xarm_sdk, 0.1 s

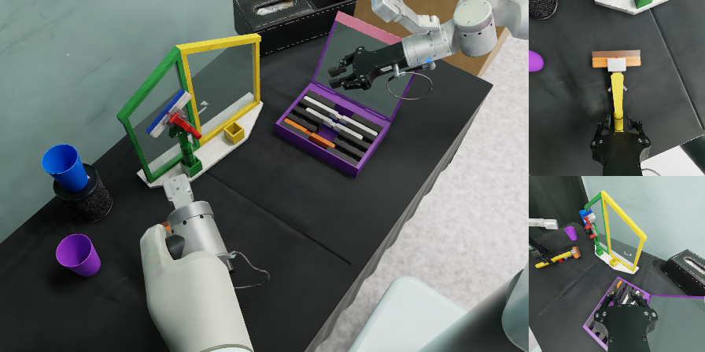R 497 -158 182, 70 51 -50, 59 -81 0, 22. L 455 278 48, 12 -7 -99, -43 -90 1, 39. Camera 213 419 840, 33 -40 -86, -78 -63 0
right.set_servo_cartesian([497.3, -158.3, 182.1, 179.7, -59.8, 36.6])
right.set_gripper_position(270)
left.set_servo_cartesian([454.5, 277.9, 47.7, 179.6, -7.8, -25.7])
left.set_gripper_position(480)

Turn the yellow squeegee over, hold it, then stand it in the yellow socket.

right.set_servo_cartesian([497.3, -158.3, 182.2, 179.5, -59.8, 36.8])
right.set_gripper_position(272)
left.set_servo_cartesian([456.6, 278.3, 41.5, 179.7, -7.7, -25.8])
